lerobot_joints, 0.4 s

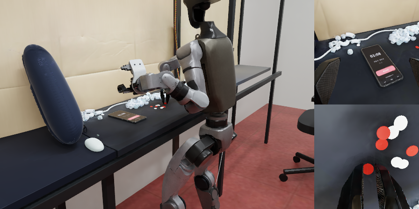R joints -79 -38 87 -2 -6 21 67, 252 -54 17, -1 0 -100, 63 78 -1, 12. L joints 17 19 73 -38 -20 45 -83, 162 280 170, 89 -35 -29, -36 -93 2, 82. Camera -557 996 404, 61 -74 -29, -77 -63 -1
{"right_j1.pos": -78.7, "right_j2.pos": -38.1, "right_j3.pos": 87.3, "right_j4.pos": -2.0, "right_j5.pos": -6.2, "right_j6.pos": 20.6, "right_j7.pos": 67.4, "right_grip.pos": 14, "left_j1.pos": 17.0, "left_j2.pos": 18.7, "left_j3.pos": 73.1, "left_j4.pos": -38.3, "left_j5.pos": -20.3, "left_j6.pos": 44.7, "left_j7.pos": -82.8, "left_grip.pos": 100}

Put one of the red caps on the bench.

{"right_j1.pos": -78.4, "right_j2.pos": -37.8, "right_j3.pos": 87.5, "right_j4.pos": -1.3, "right_j5.pos": -6.5, "right_j6.pos": 20.3, "right_j7.pos": 67.1, "right_grip.pos": 29, "left_j1.pos": 17.0, "left_j2.pos": 18.7, "left_j3.pos": 73.1, "left_j4.pos": -38.3, "left_j5.pos": -20.3, "left_j6.pos": 44.7, "left_j7.pos": -82.8, "left_grip.pos": 100}
